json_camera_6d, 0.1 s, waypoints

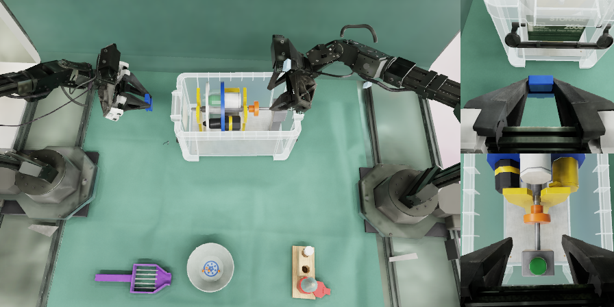R 104 -141 863, -59 34 73, -3 -92 40, 56. L -222 -142 913, 81 22 54, 4 91 -42, 23. Camera 924, 1 -40 -92
{"right": {"position": [0.104, -0.141, 0.863], "rotation": [-0.805, -0.214, -0.554, -0.031, -0.916, 0.399], "gripper": 0.056}, "left": {"position": [-0.222, -0.142, 0.913], "rotation": [0.583, -0.360, -0.729, 0.035, 0.907, -0.420], "gripper": 0.023}}

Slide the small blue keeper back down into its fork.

{"right": {"position": [0.104, -0.140, 0.863], "rotation": [-0.801, -0.216, -0.558, -0.028, -0.918, 0.396], "gripper": 0.056}, "left": {"position": [-0.200, -0.166, 0.851], "rotation": [0.583, -0.332, -0.741, 0.012, 0.916, -0.401], "gripper": 0.000}}
